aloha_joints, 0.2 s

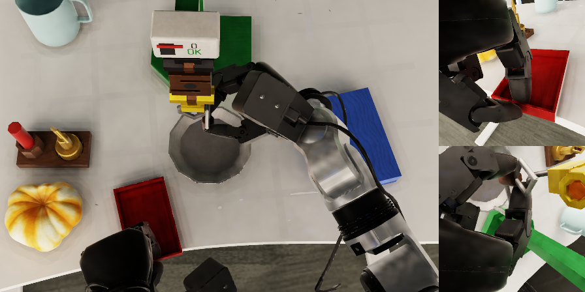R joints -24 -4 14 13 -20 26 17, 335 19 128, -13 86 -50, 99 15 -1, 16, tips 4 73 129, 2 96 125, -44 44 62. L joints 22 17 -28 -12 64 32 7, 192 126 10, 9 -9 -99, -100 -2 -9, 4, tips 19 -78 125, 18 -83 128, -33 -36 59. Camera 65 55 777, 34 -6 -94, -18 -98 0
[0.382, 0.294, -0.488, -0.203, 1.113, 0.562, 0.128, 0.04, 0.019, -0.078, 0.125, 0.018, -0.083, 0.128, -0.033, -0.036, 0.059, -0.426, -0.065, 0.238, 0.224, -0.352, 0.448, 0.298, 0.16, 0.004, 0.073, 0.129, 0.002, 0.096, 0.125, -0.044, 0.044, 0.062]

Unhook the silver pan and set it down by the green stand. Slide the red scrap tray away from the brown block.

[0.395, 0.292, -0.501, -0.215, 1.117, 0.561, 0.133, 0.26, 0.018, -0.071, 0.127, 0.017, -0.089, 0.130, -0.033, -0.036, 0.059, -0.394, -0.107, 0.208, 0.166, -0.340, 0.450, 0.336, 0.00, 0.004, 0.073, 0.129, 0.002, 0.096, 0.125, -0.044, 0.044, 0.062]
